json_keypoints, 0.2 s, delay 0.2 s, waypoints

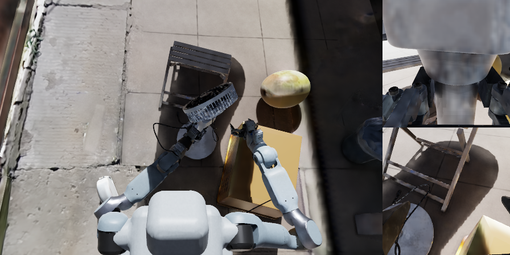R 547 -331 388, 79 22 -57, 27 -96 1, 101. L 539 -154 439, 76 -65 2, -65 -75 -6, 37. Camera 11 5 1749, 34 -6 -94, -2 -100 5
{"right": {"points": [451.4, -357.3, 456.2, 530.3, -273.0, 387.2, 563.2, -389.9, 388.9]}, "left": {"points": [448.2, -75.0, 436.0, 520.2, -175.1, 437.1, 557.5, -132.0, 440.8]}}

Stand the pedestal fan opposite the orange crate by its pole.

{"left": {"points": [447.7, -73.8, 437.6, 532.1, -159.7, 439.5, 545.1, -144.5, 440.7]}}
